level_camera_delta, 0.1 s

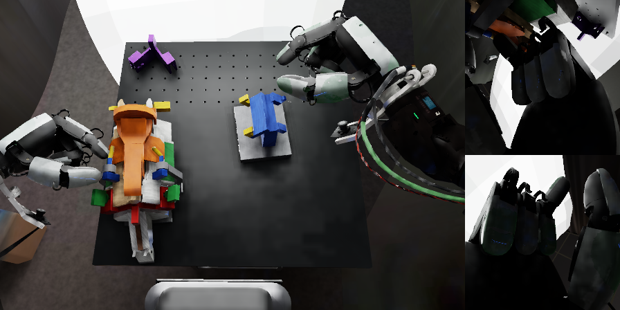R 62 458 327, -99 -16 -1, 0 7 -100, 19, tips 40 94 67, 43 52 75, 23 76 1, 39 72 -12, 53 71 -25. L -232 564 227, 98 -20 -8, 13 29 95, 24, tips 33 -98 75, 36 -51 82, 15 -76 10, 30 -76 -4, 44 -76 -15. Camera 700, -2 92 39, 100 3 0

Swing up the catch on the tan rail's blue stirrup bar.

R500500500500500500506t500499500i500501500 L502500502499502499506t500500500i500499500
